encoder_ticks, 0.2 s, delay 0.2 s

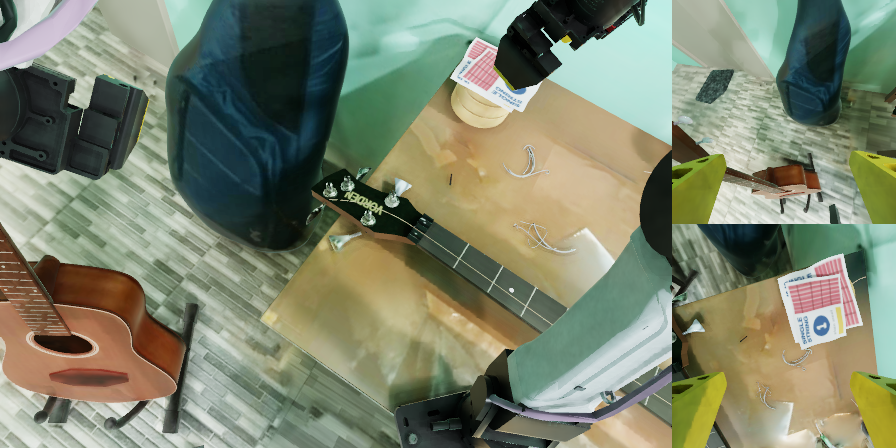R joints -21 108 108 -79 -4 -48, 373 -356 195, 20 0 -98, 46 -88 10, 94. L joints -24 68 71 -47 -12 12, 316 128 276, 73 -10 -68, -38 -88 -28, 94. Camera 56 -12 545, 37 -17 -91, -20 -98 10
1814,3282,3279,1153,1999,1498,94,1777,2820,2859,1508,1915,2180,94

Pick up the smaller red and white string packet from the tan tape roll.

1806,3451,3422,1116,2046,1350,94,1691,2834,2757,1758,1853,2285,94
